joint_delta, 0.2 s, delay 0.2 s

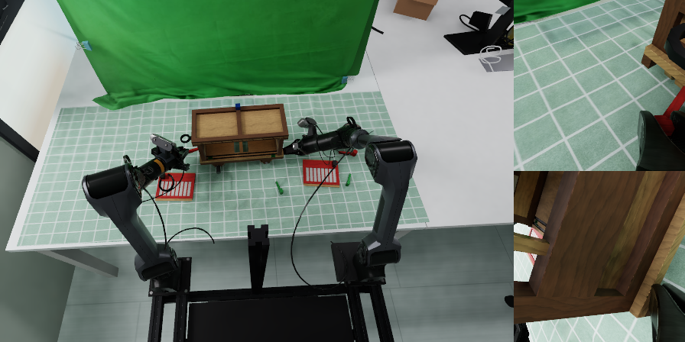R joints 4 120 -66 75 55 -72, 391 -93 65, 14 81 -57, 41 -57 -71, 0. L joints 18 107 -38 65 -48 -27, 402 275 70, 74 -45 -50, -52 -86 1, 15. Camera -170 45 951, 48 -3 -88, -5 -100 1

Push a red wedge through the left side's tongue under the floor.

R500500499500500502500 L486490502497507493485
